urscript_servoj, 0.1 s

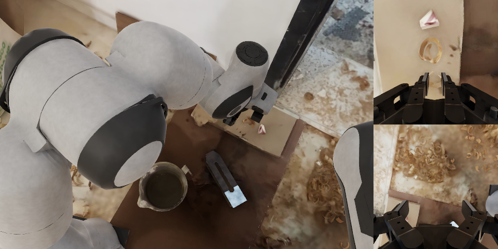R joints -8 -42 -12 -161 -9 119 33, 295 -339 260, 0 0 -100, -100 0 0, 85. L joints -24 24 -9 -129 4 152 26, 450 -70 39, -2 -3 -100, -96 28 1, 20. Camera 59 -19 946, 34 8 -94, 24 -97 0
servoj([-0.1342, -0.7385, -0.2134, -2.8092, -0.1589, 2.0757, 0.5673]) # right
rq_move(1) # right
servoj([-0.4175, 0.4222, -0.1555, -2.2454, 0.0651, 2.6574, 0.4506]) # left
rq_move(195) # left

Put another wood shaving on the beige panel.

rq_move(0) # right
servoj([-0.4407, 0.4255, -0.1317, -2.2288, 0.1118, 2.6463, 0.3911]) # left
rq_move(255) # left
